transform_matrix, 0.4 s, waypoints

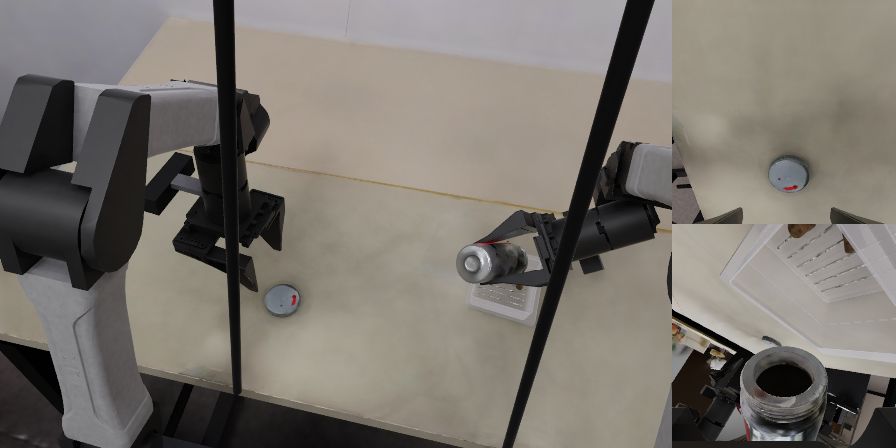R 344 -89 133, -15 82 -55, -79 -43 -43, 44. L 309 197 86, -7 0 -100, 99 -13 -7, 74. Camera -119 2 738, 62 14 -78, 22 -98 0
right matrix: 0.588 -0.794 -0.154 0.344 -0.370 -0.433 0.822 -0.089 -0.719 -0.426 -0.548 0.133; gripper: 0.044
left matrix: 0.126 0.990 -0.066 0.309 0.992 -0.126 0.004 0.197 -0.004 -0.066 -0.998 0.086; gripper: 0.074

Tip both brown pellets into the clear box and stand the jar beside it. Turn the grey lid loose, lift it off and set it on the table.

right matrix: 0.539 -0.819 -0.195 0.346 -0.311 -0.410 0.857 -0.094 -0.782 -0.402 -0.476 0.129; gripper: 0.033
left matrix: 0.126 0.992 -0.014 0.318 0.992 -0.126 0.002 0.196 0.000 -0.014 -1.000 0.104
